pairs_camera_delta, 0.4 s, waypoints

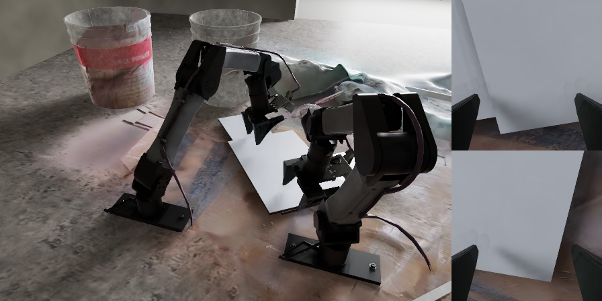R 186 117 892, -5 71 70, 29 68 -67, 87. L 98 -51 1110, 21 85 48, 26 43 -87, 87. Camera 644, 0 -82 -57

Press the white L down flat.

R: position x=+0 y=+1 z=+3 rotation rx=-0.1 ry=+0.1 rz=+0.1 | L: position x=-3 y=+13 z=+3 rotation rx=-1.5 ry=-0.9 rz=+0.6
